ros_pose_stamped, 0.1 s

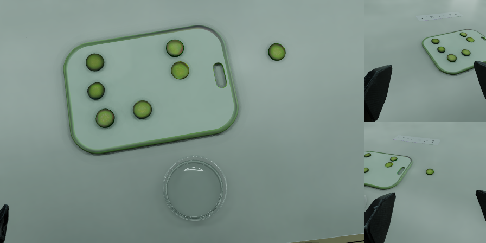R 163 -282 180, 88 37 -30, 37 -93 -5, 82. L 162 284 168, 90 -36 -25, -36 -93 6, 82. Camera 106 19 711, 24 -3 -97, -11 -99 0
right_pose: {position: {x: 0.1629, y: -0.2819, z: 0.1800}, orientation: {x: -0.793, y: -0.139, z: -0.579, w: 0.130}}
right_gripper: {position: 0.0822}
left_pose: {position: {x: 0.1619, y: 0.2840, z: 0.1680}, orientation: {x: 0.781, y: -0.126, z: 0.596, w: 0.134}}
left_gripper: {position: 0.0822}

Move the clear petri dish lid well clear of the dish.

right_pose: {position: {x: 0.1631, y: -0.2760, z: 0.1764}, orientation: {x: -0.795, y: -0.155, z: -0.570, w: 0.139}}
right_gripper: {position: 0.0482}
left_pose: {position: {x: 0.1621, y: 0.2773, z: 0.1648}, orientation: {x: 0.784, y: -0.142, z: 0.587, w: 0.143}}
left_gripper: {position: 0.0481}
